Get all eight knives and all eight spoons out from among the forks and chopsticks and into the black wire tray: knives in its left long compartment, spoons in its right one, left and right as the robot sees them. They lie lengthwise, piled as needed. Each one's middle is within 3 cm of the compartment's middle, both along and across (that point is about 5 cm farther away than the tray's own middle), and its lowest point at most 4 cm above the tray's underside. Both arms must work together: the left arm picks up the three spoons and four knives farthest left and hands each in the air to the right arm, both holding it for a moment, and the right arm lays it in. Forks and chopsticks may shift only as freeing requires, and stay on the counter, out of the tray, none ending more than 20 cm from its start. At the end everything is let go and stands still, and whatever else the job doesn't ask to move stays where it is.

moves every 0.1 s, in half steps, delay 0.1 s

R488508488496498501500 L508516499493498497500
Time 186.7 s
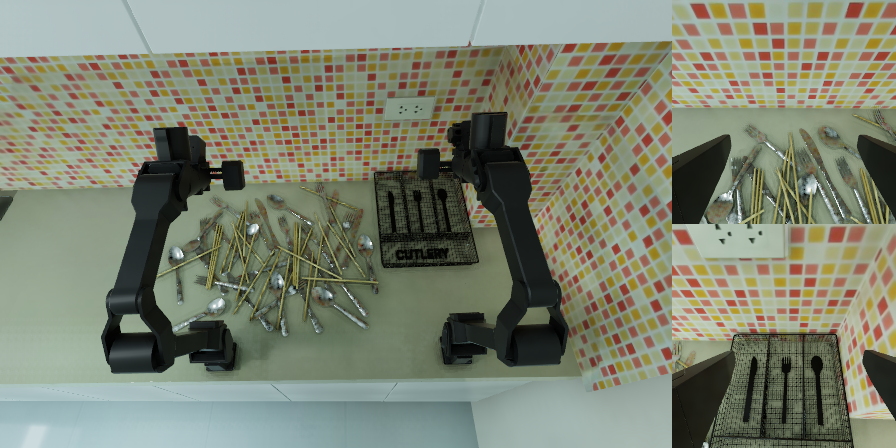C558 R559656392496562578600501504087 L422661390498567574600502502087

R478514477494496499500 L515532495485494494500
R453532453487490498500 L529568491468488489500
R434544434482488499500 L540592487457484483500
R422556422478486500500 L548608486450480482460
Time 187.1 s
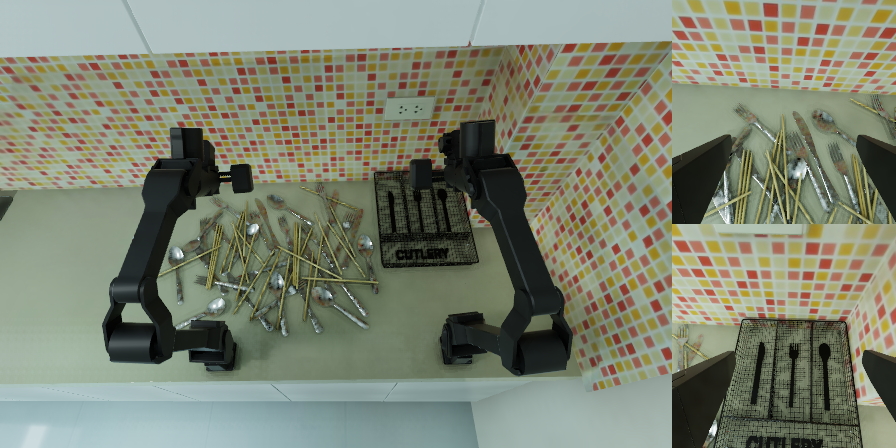C558 R553661386493567574600501509086 L426671389498577563600497507086

R421556418476484500500 L550612483446478483460
R421558418476484500500 L552612483447474487463
R419556417476484500500 L552612483446472491485
R419556417478484500500 L552606485448474495506
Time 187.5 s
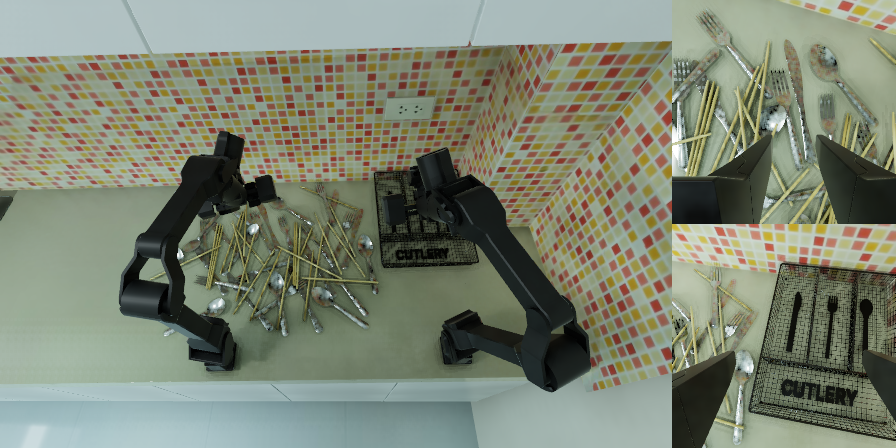C558 R539670371487577562598502518086 L435690385499594535597492523029

R419556417477484498500 L548600486451474496500
R421558418477486496460 L535572490465482498500
R421558418477488494460 L521546494480488499500
R421556418476490490464 L508518499492496499500
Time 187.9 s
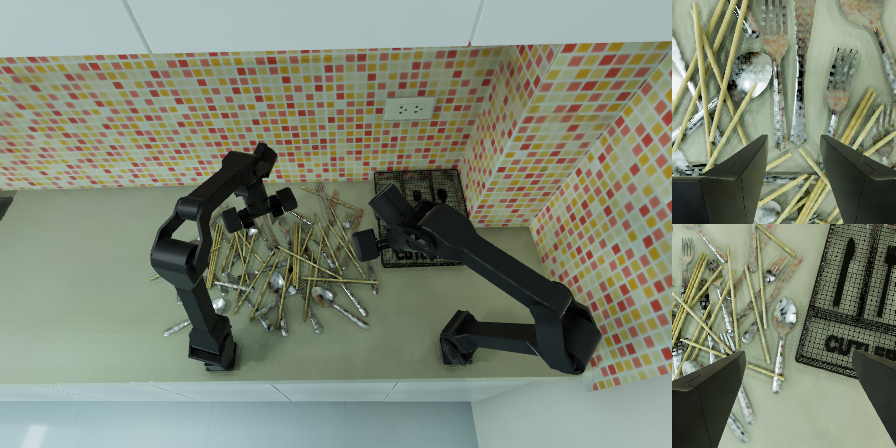C558 R520683352483587546596503529061 L445710382498600502591501542035

R419556419476492488486 L502506500
R419556417476492488506
R419556417476490488500
R421556416476490488500
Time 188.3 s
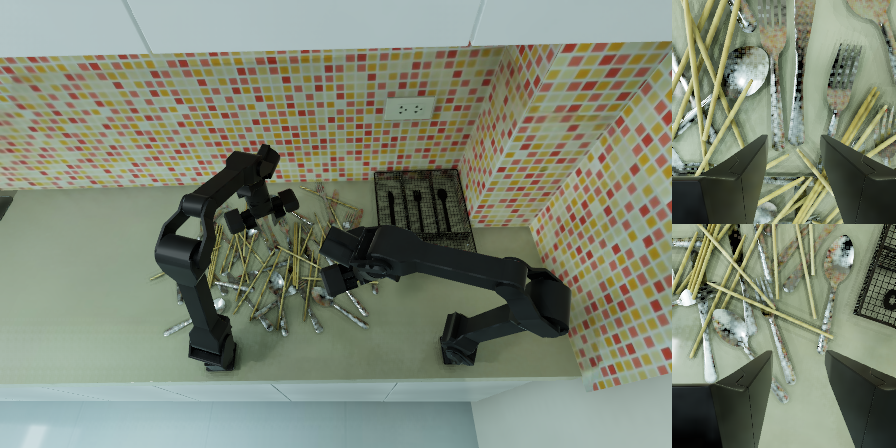C558 R506693338488594533594500534035 L445712382498600499590502543035

R419556419476490488500
R422554422476492488500
R424550424478492488500
R445536442485496493500
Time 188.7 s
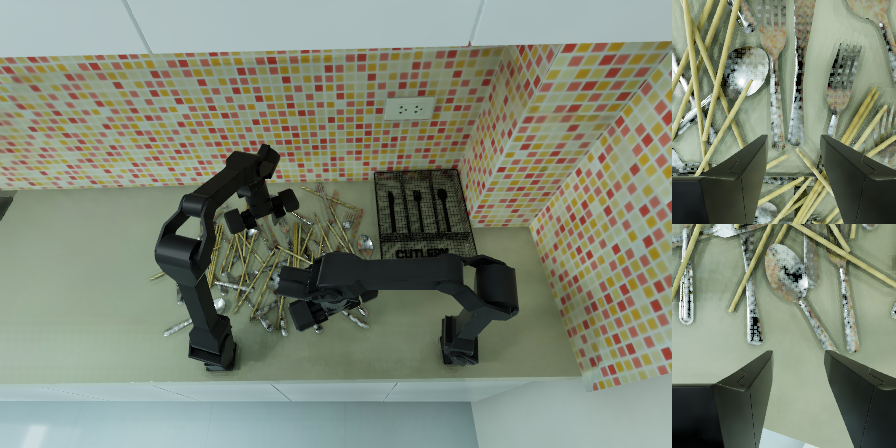C558 R489706320496599514591498541034 L445712382498600499590502543035

R463524462491498495500
R481510485
R493504495
hold
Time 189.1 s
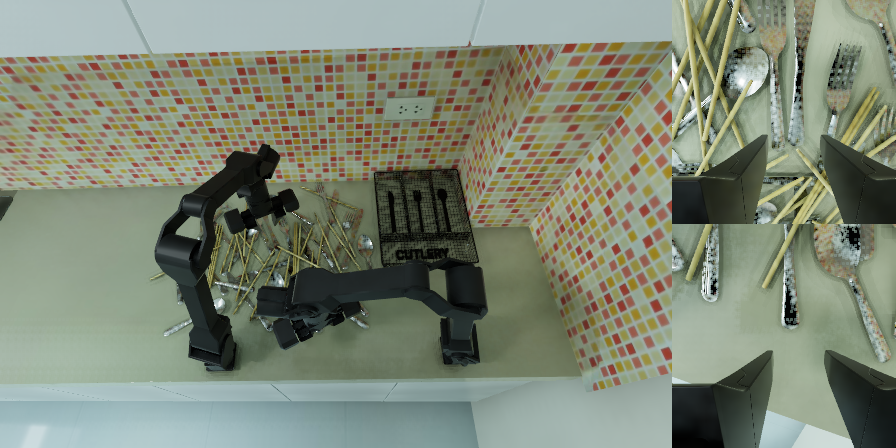C558 R483711313500600508590497543034 L445712382498600499590502543035

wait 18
R495506507498498500494 L497506509495500497484
R490514514496498499494 L495512519491500493484
R482526527491498497500 L490522538480502489495
R478536536487496498500 L486530551471502487507
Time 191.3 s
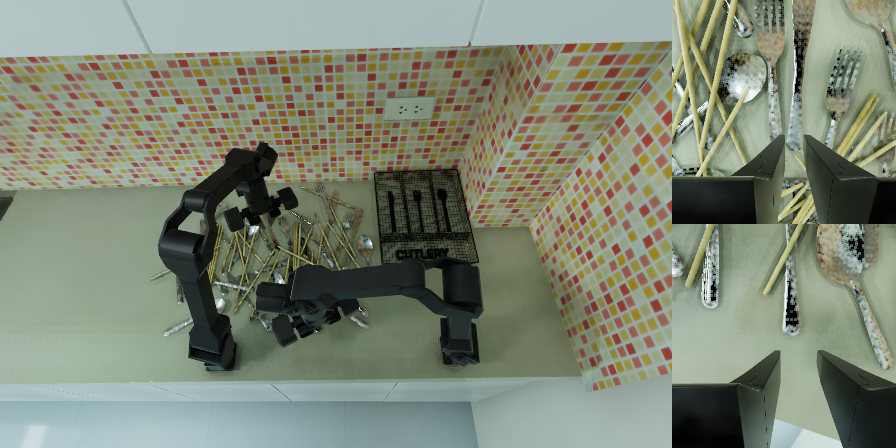C558 R481712315500600506590497543027 L445713385501600495590501543017

R483542529489496498500 L490536546476502488500
R489542518496498499500 L491540530482502491500
R495538507 L498538514493502495500
R500532502 L501534504
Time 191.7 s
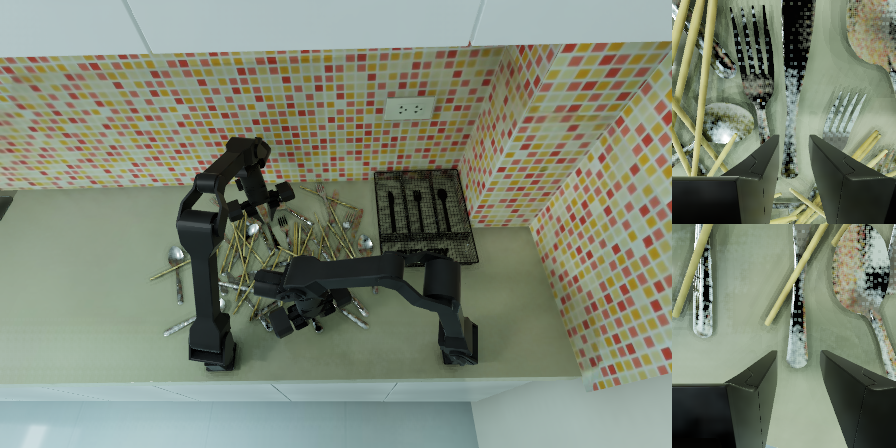C558 R479719320501600500589499545028 L443720392508598480591501542020

R502522500 L500522498
R500512500 L500514502
R500506500 L500506500
R502504500
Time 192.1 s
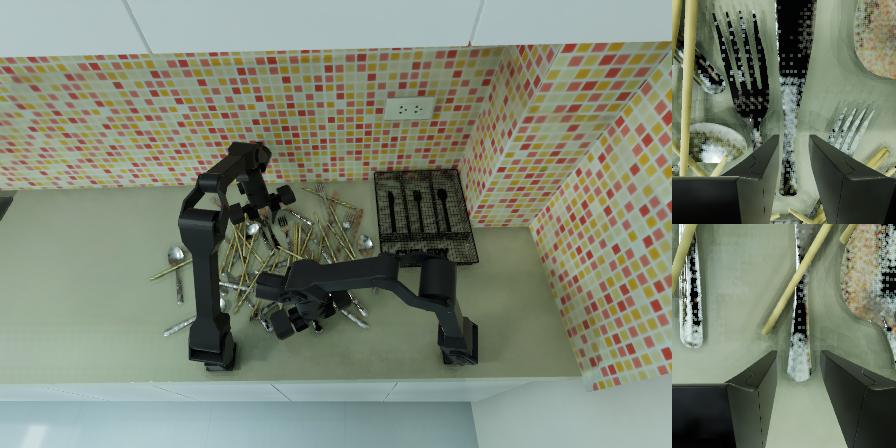C558 R478724320501600500590499545028 L443725393509597480591500541020

hold
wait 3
R500504500 L500504500
R500508500 L500508500
R500512500 L500510500
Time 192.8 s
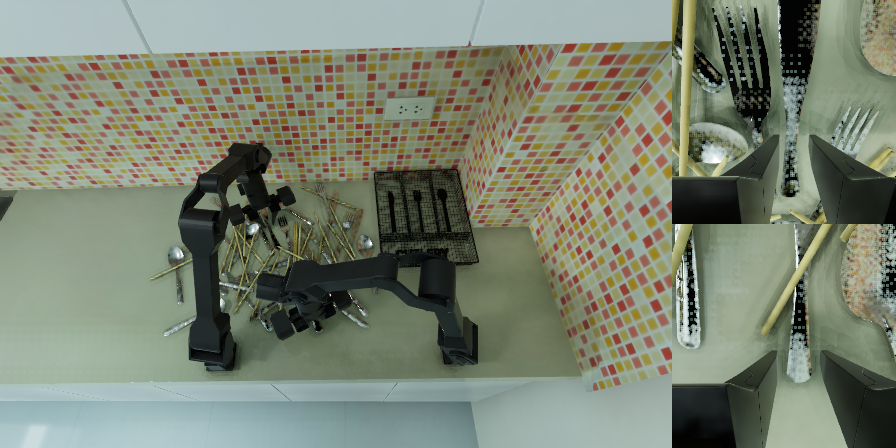C558 R479725320501600500590499545028 L443726392509597479591500541020

R500510500 L500510500
R500506500 L500508500
hold
hold
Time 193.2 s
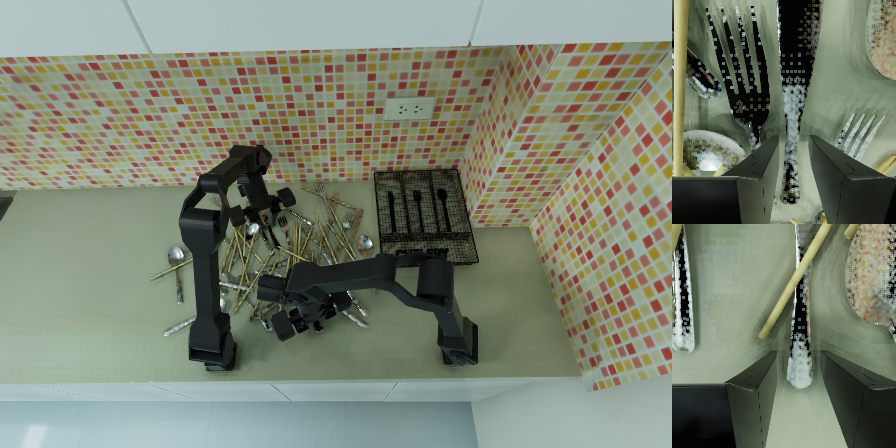C558 R479726320501600500590499545028 L443727393509597479591500541020

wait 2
R500504500 L498502500
R500506500 L500506500
R500506500 L500504500
hold
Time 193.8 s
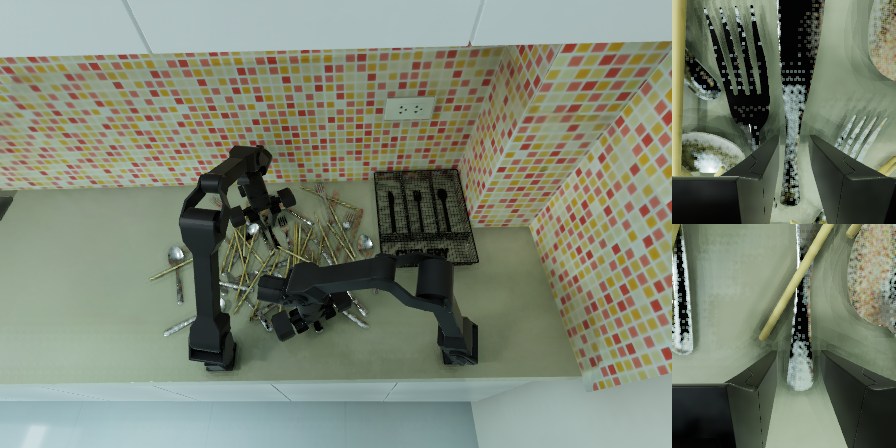C558 R479727320501600500589499545028 L443728392509597479591500541020

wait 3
R500502500 L500504500
R500506500 L500508500
R502504500 L500506498
hold
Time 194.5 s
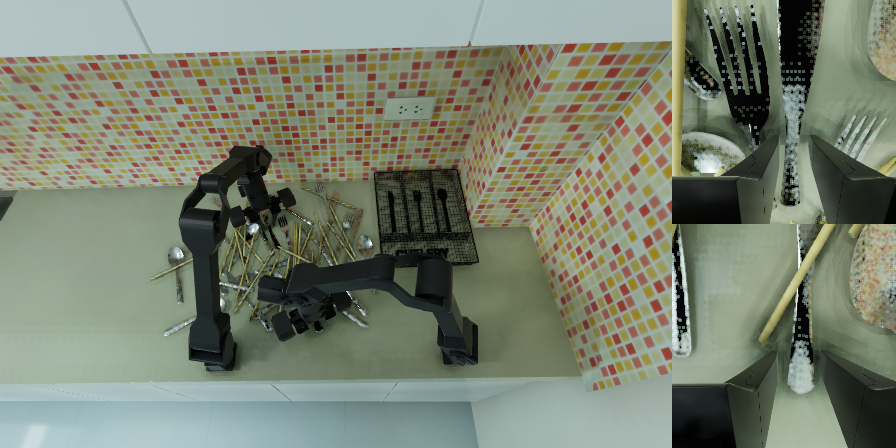C558 R479728320501600500589499545028 L443728392509597480591500541020

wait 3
L500504498
L500504498
L500504498
L500504498
L500504498
L500504498
L500504498
L500504498
R500504500 L500504498
R500506500 L500504498
R500506500 L500504498
L500504498
L500504498
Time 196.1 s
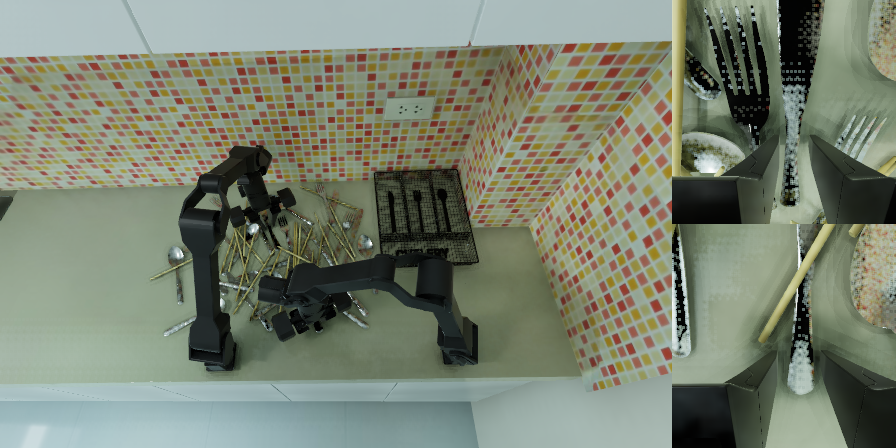C558 R479728320500600500589499545028 L443728392509598480591500541020

L500504498
L500504498
L500504498
L500504498
L500504498
L500504498
L500504498
L500504498
L500504498
L500504498
R500504500500500498494 L500504498498500500494
R500504500500500498494 L500504498498500500494
R500504502500500500487 L500504500500500500490
R504504501500500500488 L502504500500500500492
R506502501500500498489 L500504498500500500493
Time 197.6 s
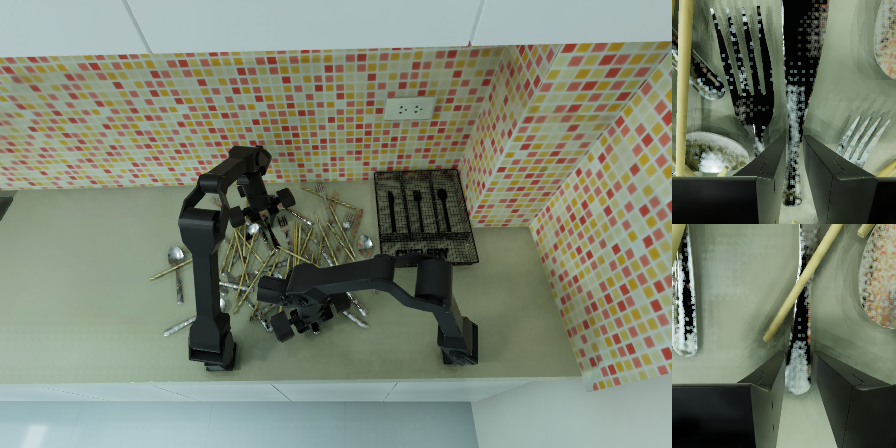C558 R478728320500600500589500545017 L442728392509597479591501542009

R505502503500500498491 L504494501502502500495
R502502500500500498492 L502498498500502502495
R500502500500500500495 L500500500500500500495
R502504500500500498495
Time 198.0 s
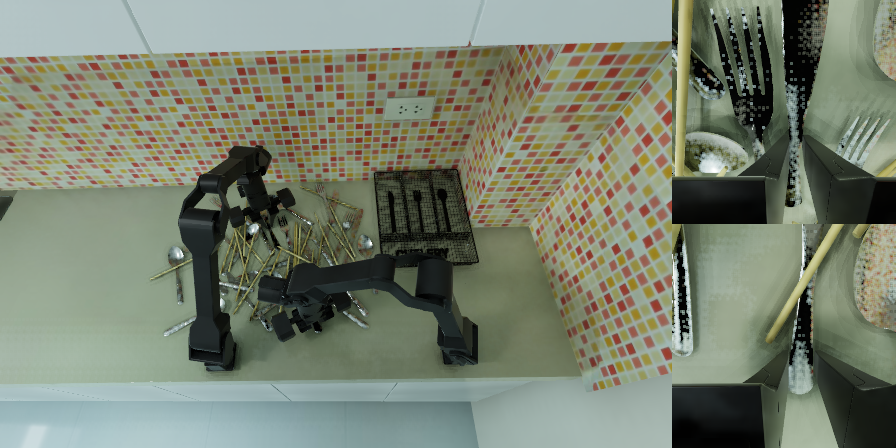C558 R478728320500600500589500545014 L442728392509598480591501542007

hold
hold
hold
hold
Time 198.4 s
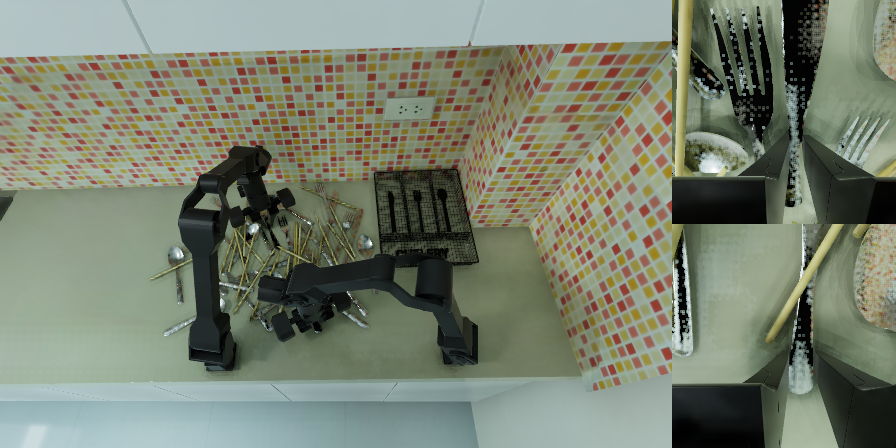C558 R478728320500600500589500545014 L442728392509598480591501542007

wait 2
R500498500 L500496500
R500494500 L500492500
R502484498495500497490 L500476500
R499474496491502493490 L502460500498500500493
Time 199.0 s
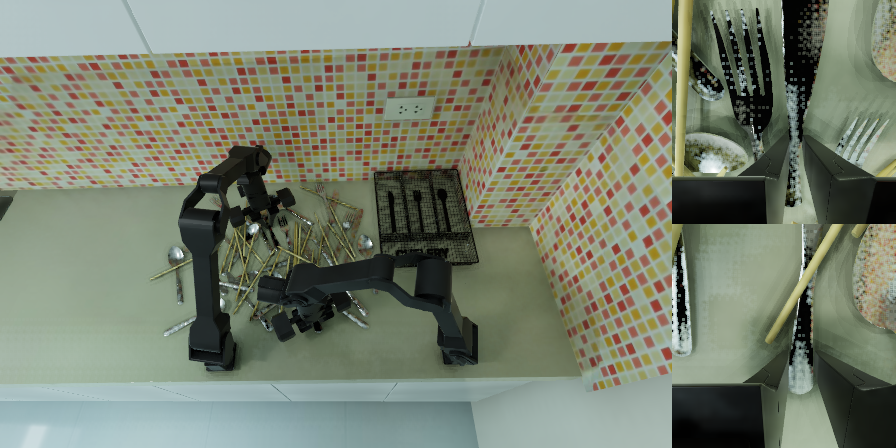C558 R479728320502600500589499545014 L442727393509598480591501542007

R497462492482502491490 L505440503
R496454487476500488490 L505430503498500500493
R497450484471500487490 L505442503
R499448482471500487490 L504456501
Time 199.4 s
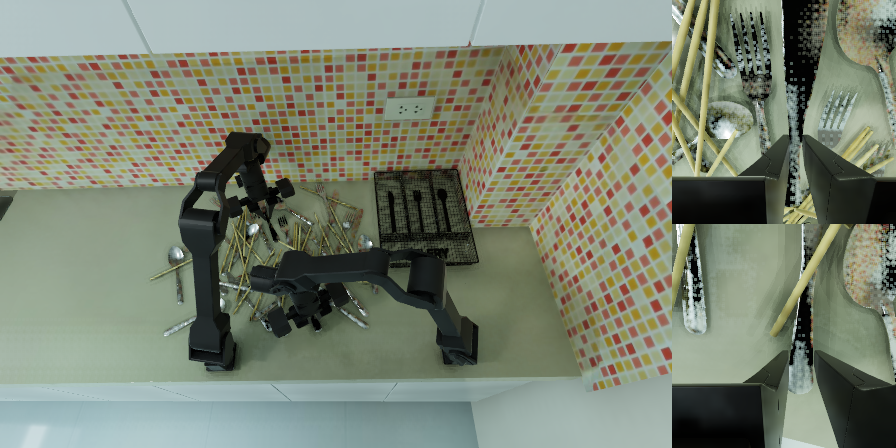C558 R479722319508599489589497545014 L443718393508597478591501541007

R503454473476500490490 L502480500
R510460464480500491490 L500492500
R521474446489500496490
R529484432
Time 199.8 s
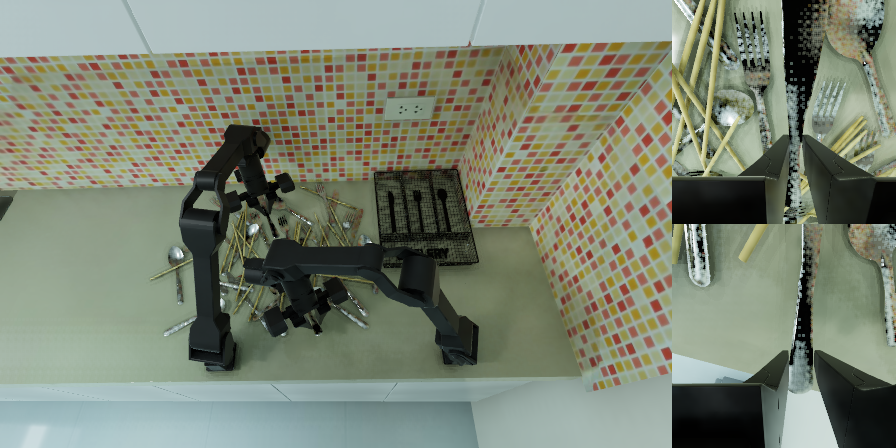C558 R481712312518594472589497545014 L444713394508597478591502541007

R535494423
R535494423
R533484431503500504490
R528476440507500505490
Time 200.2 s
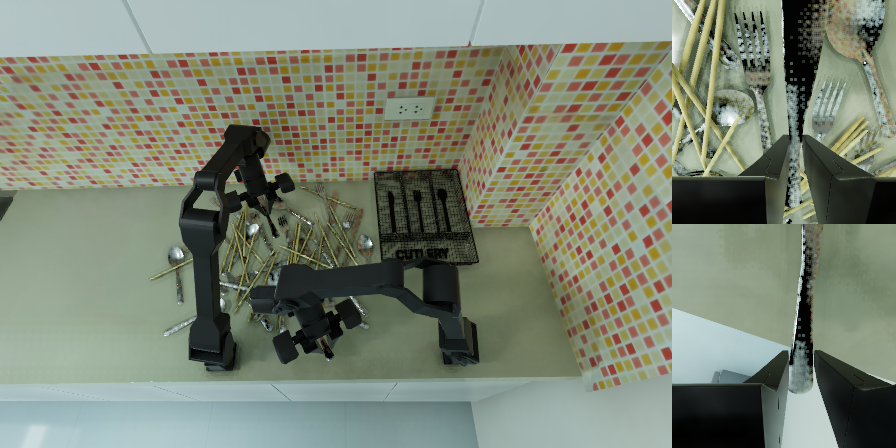C558 R488710297518594472589497546014 L444713394508597478591502541007

R516474463509500507490
R509476480509502505490
R501486494
R499494496
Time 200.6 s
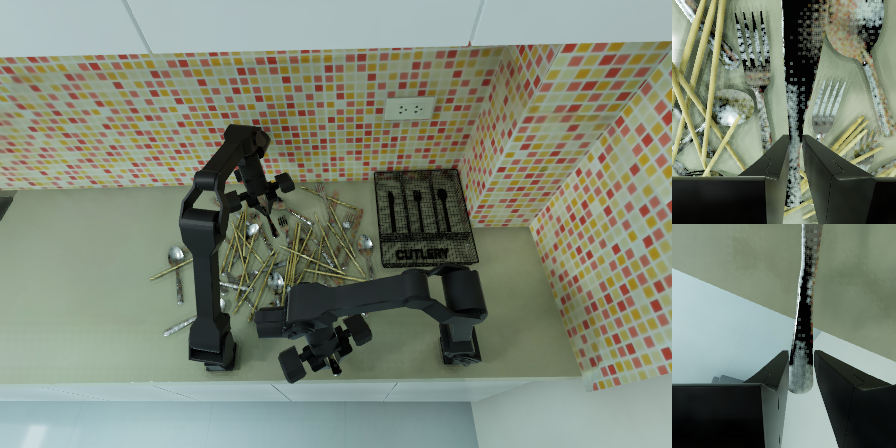C558 R491706291515596477589497545014 L444713394508597478591501541007

R496498501
R496498501
R498496500
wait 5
R507500517500502502490
R512500534501504504490
R529502572503508508490
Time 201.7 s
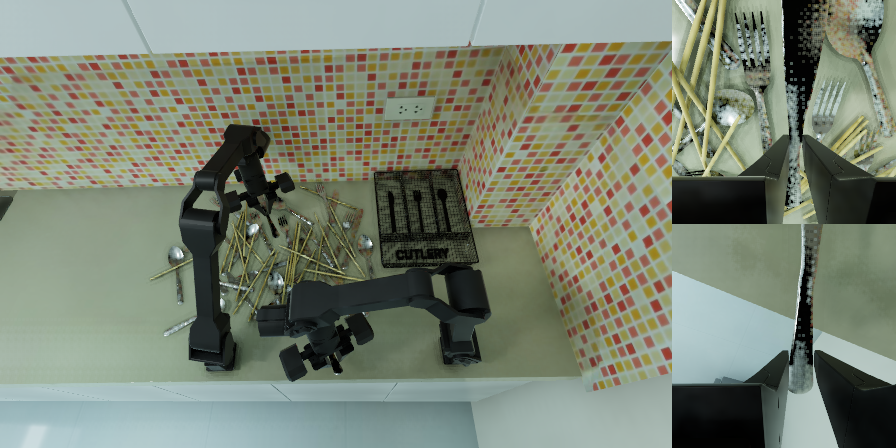C558 R491705291514596477590497544014 L444712394508597478591501541007

R540502601504512510490
R547502622506516511490
R550500623506516511490
R550502625506516511490
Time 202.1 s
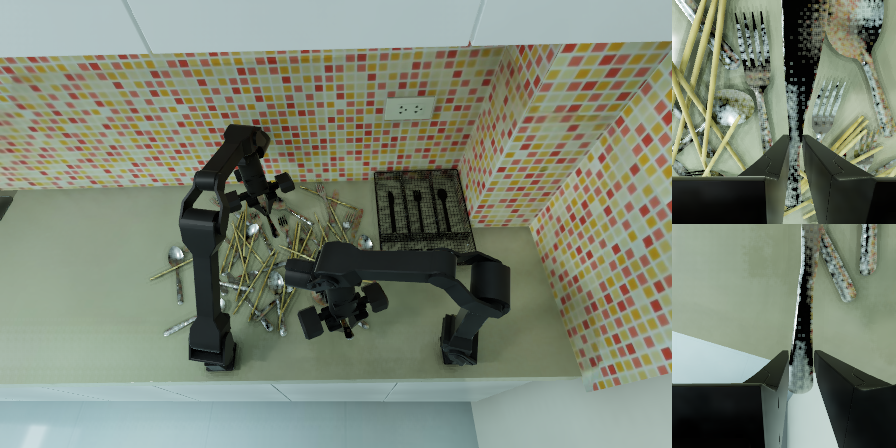C558 R499705312505598478593503536014 L444712394508597478591501541007

R550502625504516513490
R550502623506516513490
R550502625508518511490
R548500626510516509490
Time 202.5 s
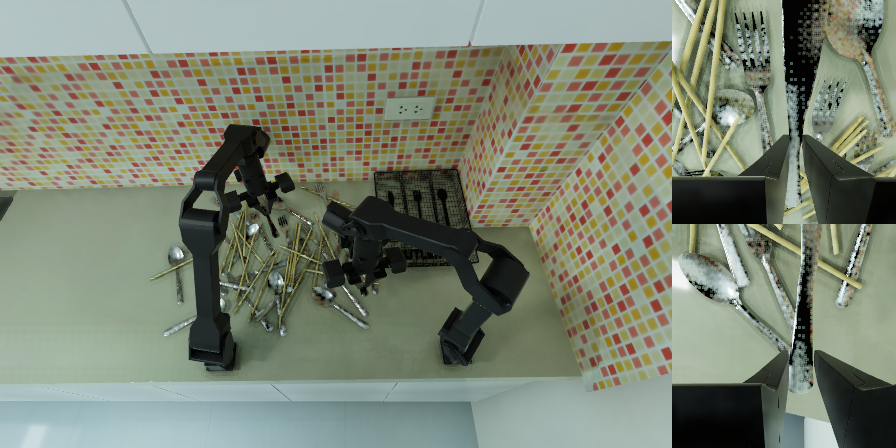C558 R508706335495598481596510526014 L444712394508597478591501541007

R548502626510516509490
R550502625510516509490
R550502627512518508490
R547500622512516508490
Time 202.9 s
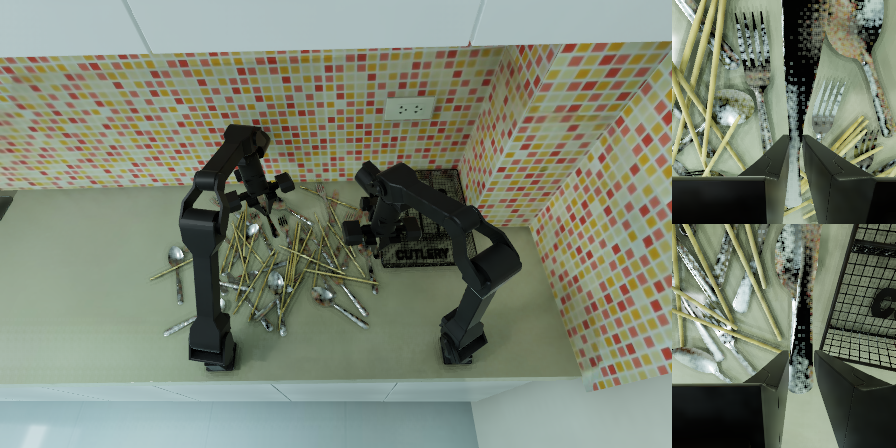C558 R519706363485598489598516514014 L444712394508597478591501541007

R544502614510514509490
R533502584507510505490
R521502553503506504490
R506500523
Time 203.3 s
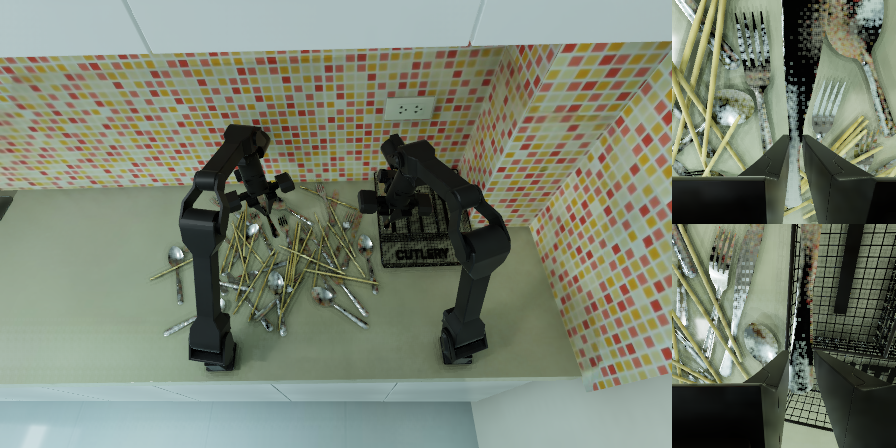C558 R526707383480598497598520506014 L444712394508597478591501541007

R501500508
hold
hold
hold
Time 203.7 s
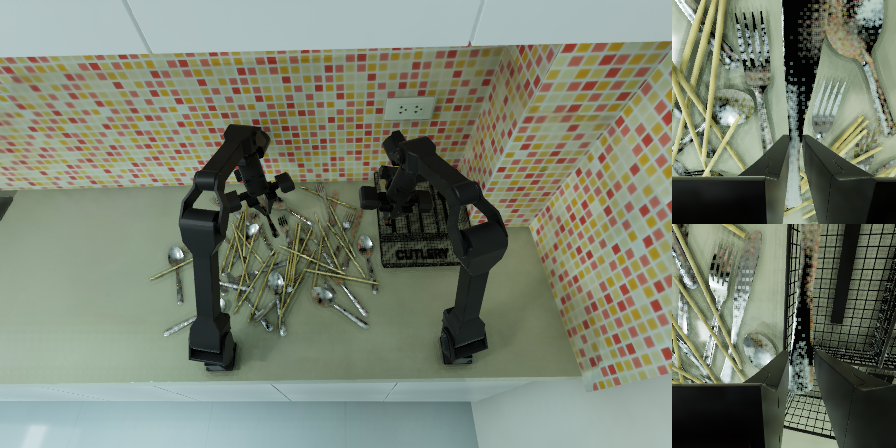C558 R527707385479598497598521505014 L444712394508597478591501541007

hold
R502510502
R505518503
R511540506
R514554510
R514560510
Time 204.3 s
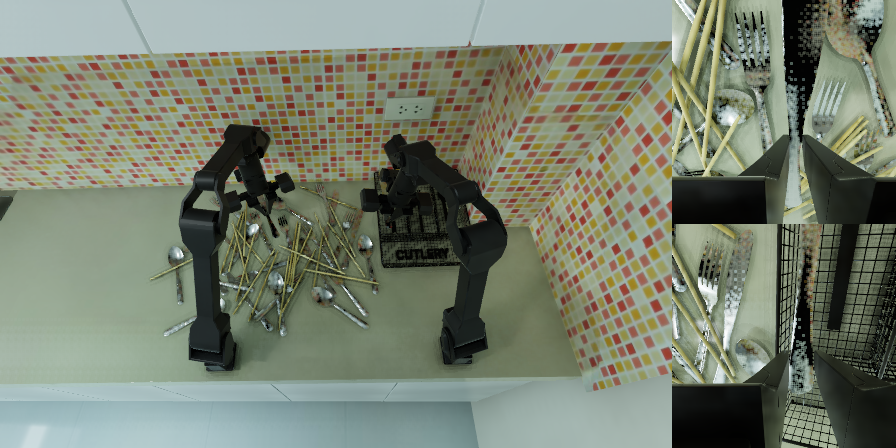C558 R528712386479598497598521505014 L444712394508597478591501541007

R512556508
R507548503
R502542500
R502530500
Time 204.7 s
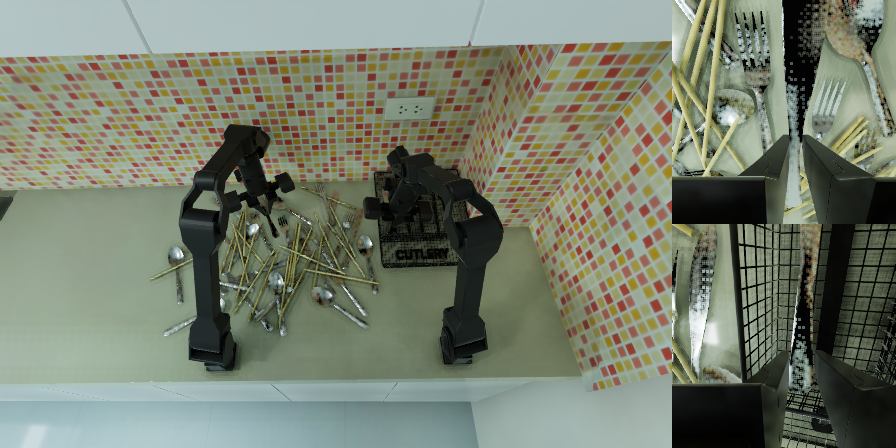C558 R530722387479598497598521505014 L444712394508597478591501541007

R502520500
R502508500500500500514
R500502498500500500511
R500502498500500500510
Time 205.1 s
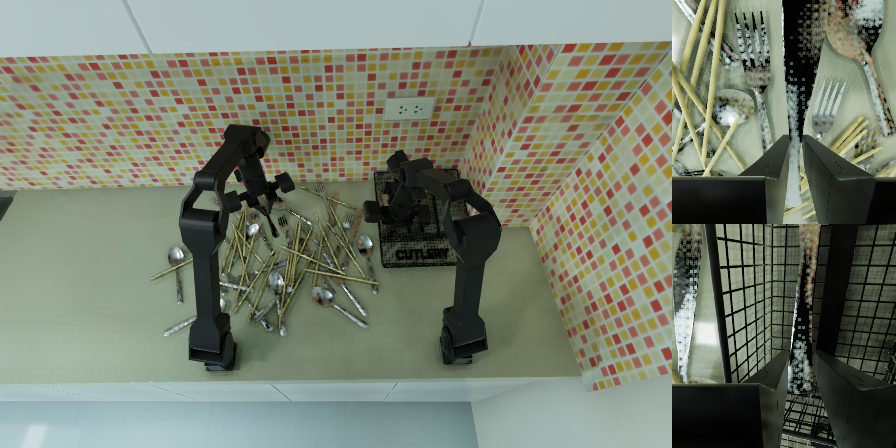C558 R530725387479598497598521505015 L444712394508597478591501541007

R500502498500500500495
hold
hold
hold
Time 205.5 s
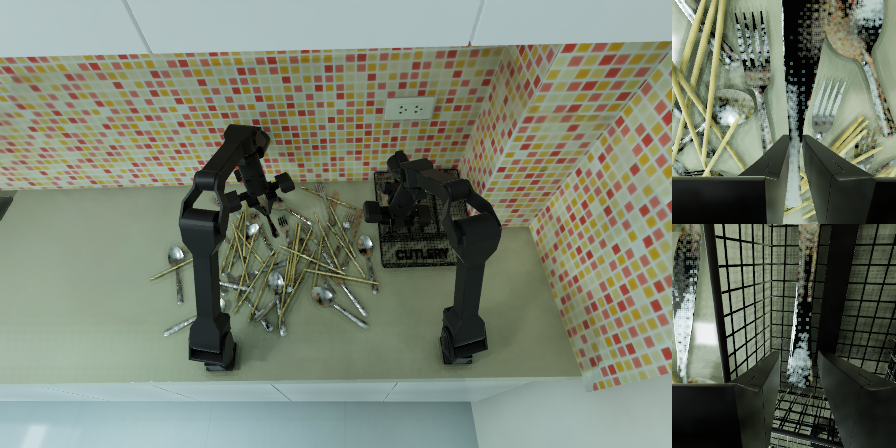C558 R530726387479598497598521505025 L444712394508597478591501541007

hold
R500488500 L517498495500496502493
R500476500 L530494487503492504493
R491446493504496501500 L564490473505484505493
R481426485508490501500 L587486463505478507493
R463424462527472505500 L604484458508474509493
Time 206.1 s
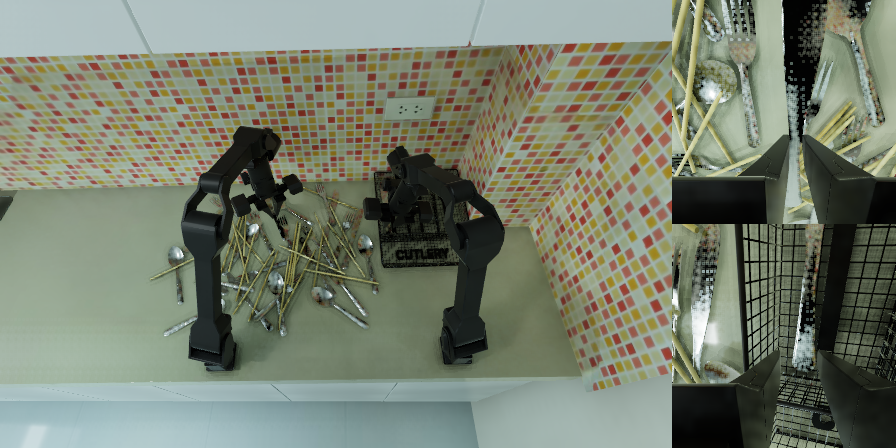C558 R530721386479598497598521506025 L449711391507598479589503546007

R447436440542454511500 L606484455508472509493
R438452423559438514511 L608484455509470507493
R435458418569432513511 L608482453509470507493
R438470421567436511506 L602484456511472506493
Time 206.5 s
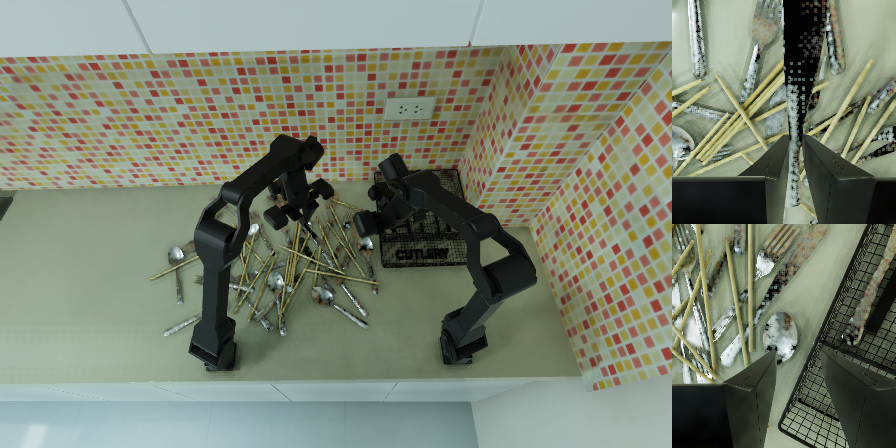C558 R519706374468593520587520546034 L474708381503599487576506565007

R440476431562442508500 L598484459511474504493
R456492457541462505500 L569488474507480503493
R468502479525478504500 L546492484504488501493
R487504496510494500500 L517498495
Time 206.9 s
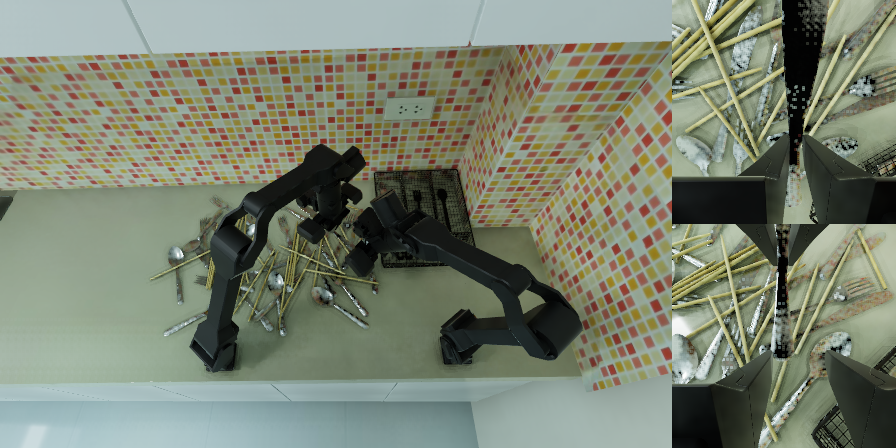C558 R508703362453580537564502577035 L491705374501600494565504576007

R496500499 L506500499
hold
hold
hold
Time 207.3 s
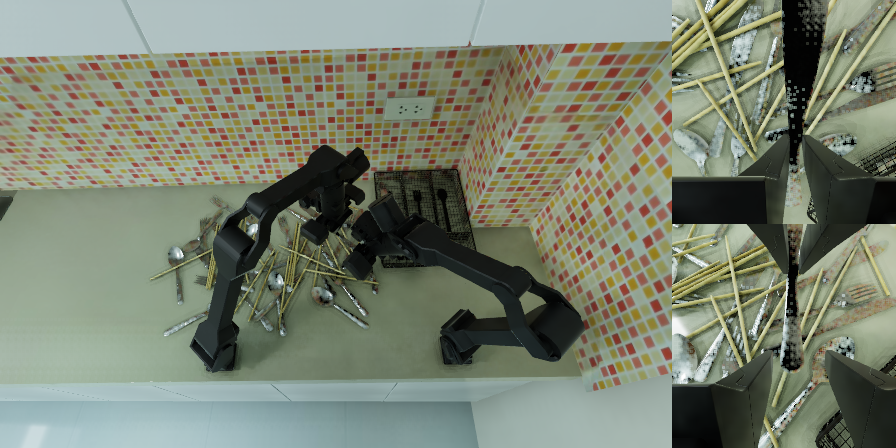C558 R507703362452579539563499578035 L492705374501600494564504577007

hold
R494506501500500500494
R489512504498502502493
R481522509
R478528512498504500500
R481524509
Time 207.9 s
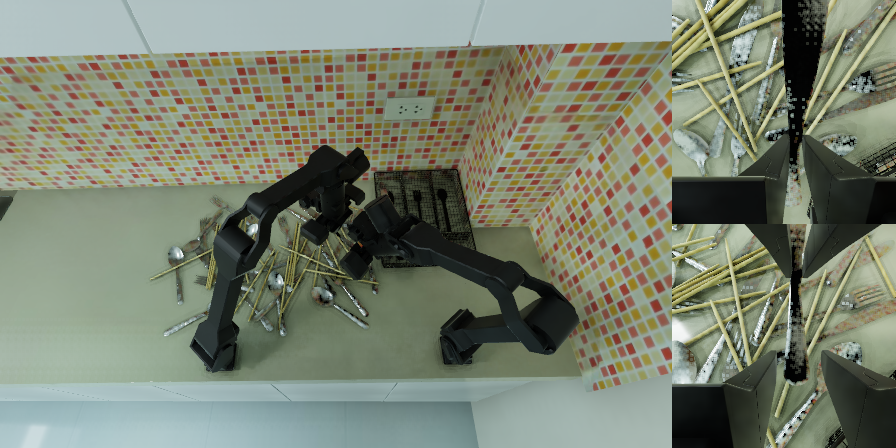C558 R505705363452578539563501577030 L492705374500600494564504577007

R489518506
R497508505500500500472
R500504502500500500472
R500500500500500500484
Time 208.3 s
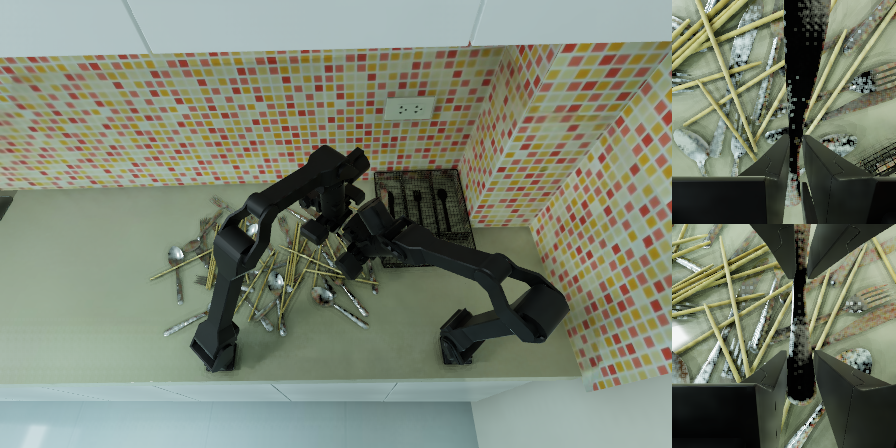C558 R502709364452579539564501577016 L492705374500600494564504577007

R500502500500500500486
R500502500500500500486
R500500500500500500486
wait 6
L500500500500500500518
L498500500500500500518
L500500500500500500516
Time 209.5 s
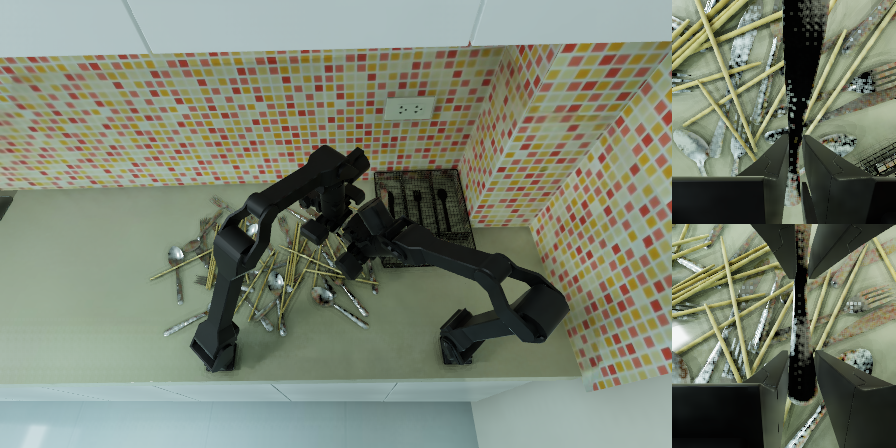C558 R502709364452579539564501577015 L492705374500600494564504577018

hold
hold
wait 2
L496488503
L491480506
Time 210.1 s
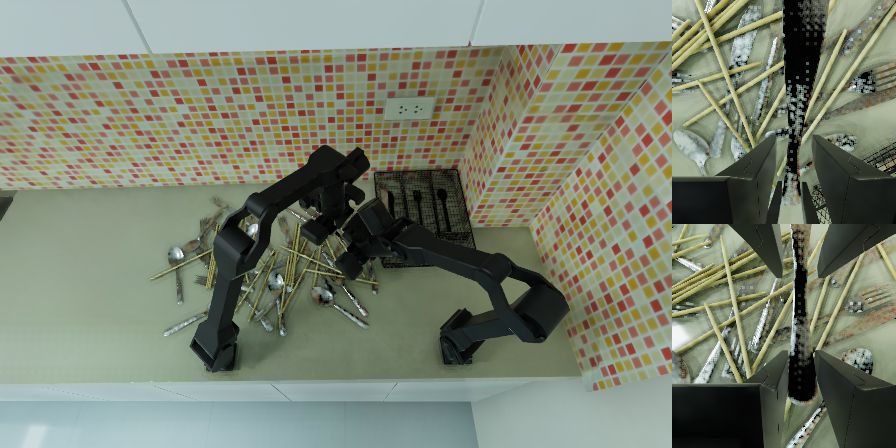C558 R502709364452579539564501577015 L492704374500600494564504577024

R516500511497512496490 L470468501502508498500
R532498521493524495490 L450466492500516498500
R564496544484548491490 L424484468500534498500
R587496560478568488490 L402502450502548498500
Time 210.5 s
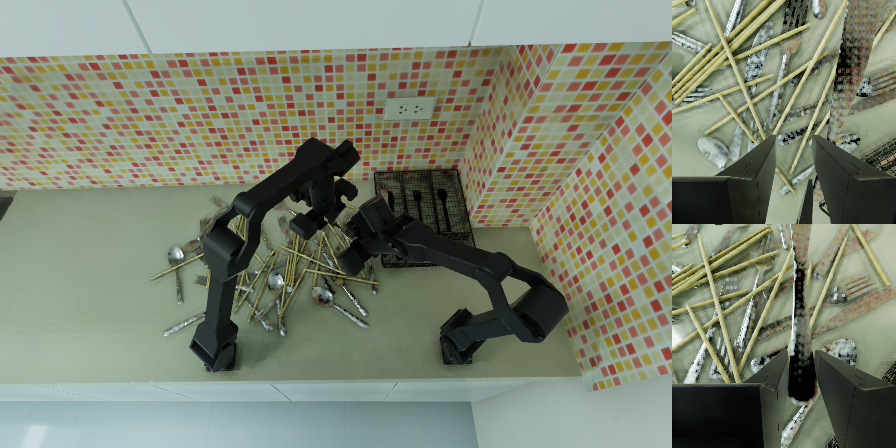C558 R507709367459581542573501569015 L485699373501600494570504571024

R606498573475582486490 L392516437501556496500
R611500576479586485490 L390518438503558493500
R594512565483574487490 L387520434503558495500
R578522554488562490490 L389520434503558495500
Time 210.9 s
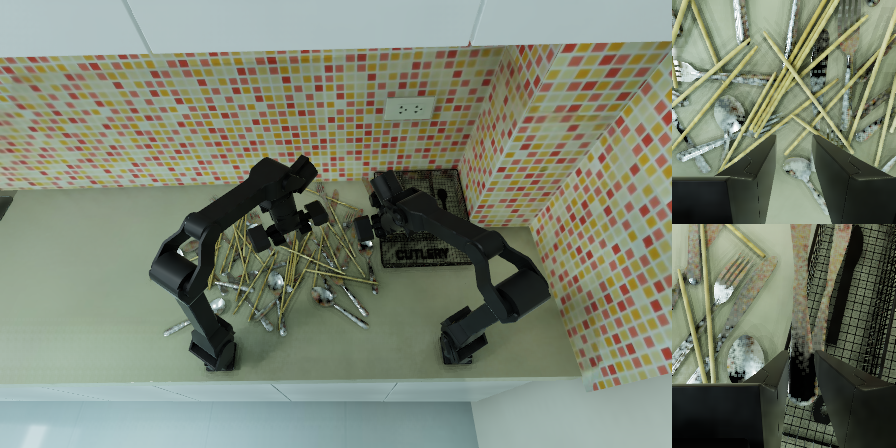C558 R527709381493590542598499520015 L463700360503600494592499540024

R546540531495536493490 L388518436501558496500
R523552514497516496490 L390518436501558496500
R505552503 L389518434504558497512
R500546502 L387520434504556497512
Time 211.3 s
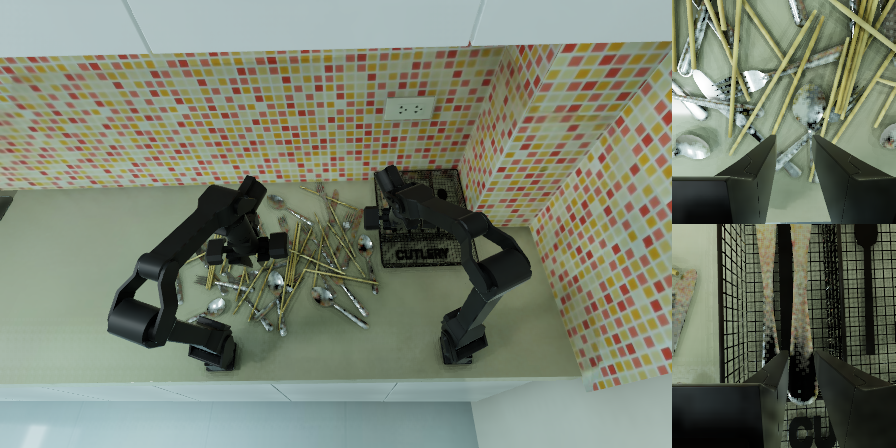C558 R536717386506592539600494498015 L441703347506600494600494501027

R500532500 L387520434506556497505
R500522500 L389520434506558497500
R500510500500500500514 L377518456508560497500
R498502500500500500511 L365518481508560497500
